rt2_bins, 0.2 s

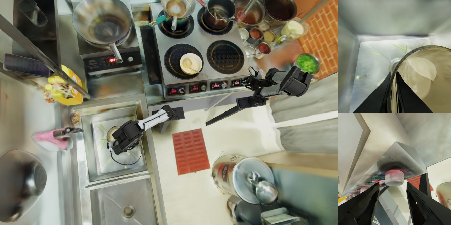R 155 -319 306, 38 36 -85, -51 -69 -52, 57. L -130 687 163, 3 62 -78, 100 0 4, 11. Camera -212 437 1382, 21 -14 -97, -18 -98 10

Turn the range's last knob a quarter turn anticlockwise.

0 128 128 128 128 128 127 111 127 129 110 129 128 128 255
